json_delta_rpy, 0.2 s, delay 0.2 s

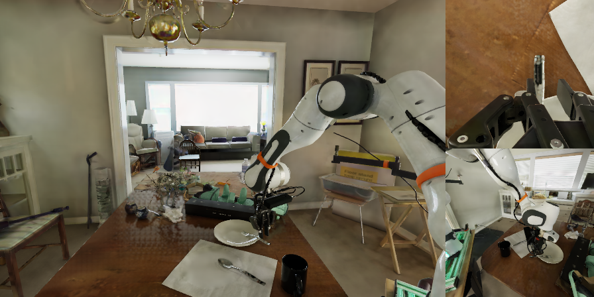R 528 -241 67, -14 5 -99, 31 95 1, 32. Camera 159 543 592, 60 -78 -18, -79 -61 1

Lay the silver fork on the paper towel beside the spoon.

{"arm": {"position": {"x": -0.1, "y": 0.2, "z": -2.0}, "rotation": {"roll": 0.0, "pitch": 0.1, "yaw": 0.2}}}
